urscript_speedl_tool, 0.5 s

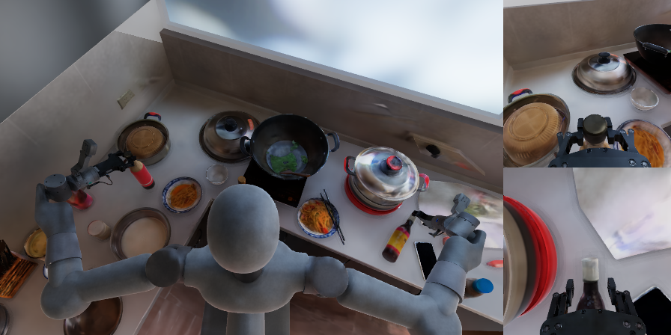R 721 1056 379, 13 89 43, 73 21 -65, 48. L -472 873 566, 62 32 72, 76 -1 -65, 30. Camera 1145, 1 86 51, 100 -1 0

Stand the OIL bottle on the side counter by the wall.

speedl(in_tool([0.000, 0.000, 0.000, 0.00, 0.00, 0.00]), a=5) # right
rq_move(82) # right
speedl(in_tool([0.001, -0.001, 0.000, 0.00, 0.00, 0.00]), a=5) # left
rq_move(255) # left
